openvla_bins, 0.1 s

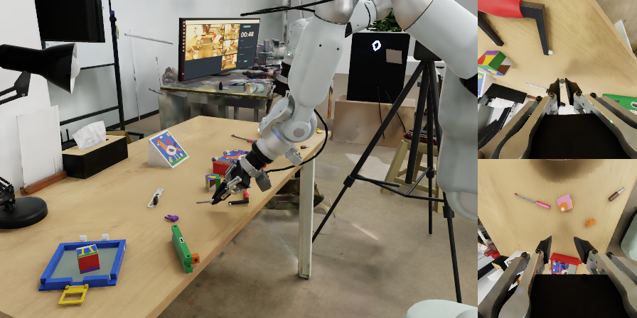R 126 -165 1491, -30 88 36, 85 42 -31, 46. L -62 106 1051, -67 66 33, 16 56 -81, 11. Camera 484, 0 -94 -33

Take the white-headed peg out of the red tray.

128 128 128 128 128 128 121 128 132 129 128 128 128 0
